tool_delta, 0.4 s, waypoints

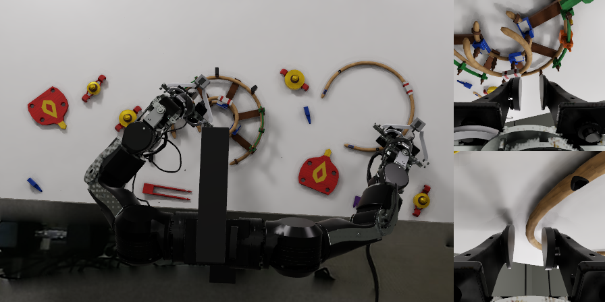R 492 1549 280, 44 75 49, -74 -1 67, 33. L -72 1433 348, 33 87 37, -74 0 67, 25. Camera 1560, 0 99 15, 100 0 0

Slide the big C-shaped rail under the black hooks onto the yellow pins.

R504500504500501498499 L500500500500500500501
